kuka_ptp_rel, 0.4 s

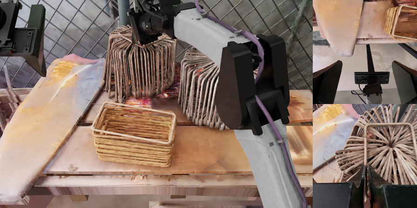R joints 25 137 132 -20 -15 -6, 582 88 213, 68 61 -41, 66 -75 -1, 5. L joints 11 85 110 -88 6 9, 272 269 314, 47 -2 -88, 0 -100 2, 87. Camera -84 0 559, 73 3 -68, 2 -100 -2

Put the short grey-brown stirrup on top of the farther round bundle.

R: PTP_REL {A1 -0.04, A2 -0.14, A3 -0.37, A4 0.20, A5 -0.17, A6 -0.12}
R: GRIP(0.0)
